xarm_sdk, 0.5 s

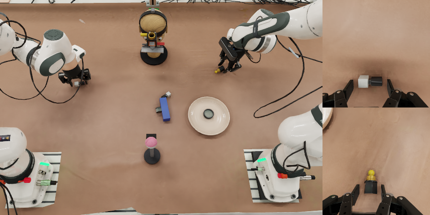R 502 -366 23, -13 33 -94, 92 39 1, 49. L 424 379 17, -1 2 -100, 16 -99 -2, 72. Camera -202 -9 1072, 42 -2 -91, -3 -100 1
right.set_servo_cartesian([501.8, -366.3, 22.9, 179.4, -20.5, 113.0])
right.set_gripper_position(468)
left.set_servo_cartesian([424.2, 379.3, 17.0, -179.0, 0.3, 9.4])
left.set_gripper_position(694)

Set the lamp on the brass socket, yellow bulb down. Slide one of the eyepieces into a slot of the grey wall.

right.set_servo_cartesian([501.8, -368.5, 25.5, 179.3, -20.4, 113.0])
right.set_gripper_position(462)
left.set_servo_cartesian([424.3, 378.9, 16.2, -179.1, 0.3, 9.4])
left.set_gripper_position(689)
